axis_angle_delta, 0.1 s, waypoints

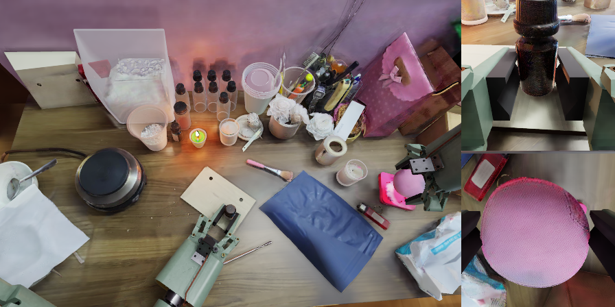R 427 -430 94, -1 -1 -100, 100 -7 -1, 69. L 385 -32 28, 80 -55 -26, -57 -82 0, 24. Camera 268 0 626, 42 -7 -91, -5 -100 5

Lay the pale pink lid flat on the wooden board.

right position: 0.1 1.2 1.5; rotation: 0.39 -0.92 0.11 0.6; gripper: 6.5
left position: 0.1 0.0 0.1; rotation: -0.97 -0.11 -0.20 0.5; gripper: 1.5
